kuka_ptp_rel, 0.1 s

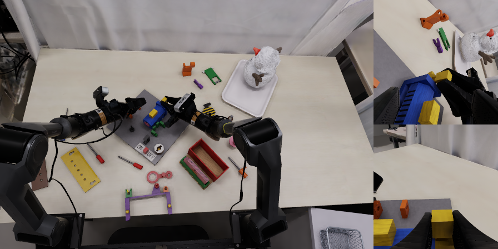R joints 22 131 -58 -35 -58 13, 438 -12 88, 59 77 -25, 79 -61 0, 18. L joints -12 113 -45 54 -51 -86, 406 92 121, 58 -73 -37, -18 -55 81, 69. Camera -3 0 859, 41 -11 -91, -2 -99 11

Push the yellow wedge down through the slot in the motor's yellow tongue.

R: PTP_REL {A1 0.01, A2 -0.20, A3 0.13, A4 -0.06, A5 -0.04, A6 0.08}
R: GRIP(0.0)
L: GRIP(68.9)
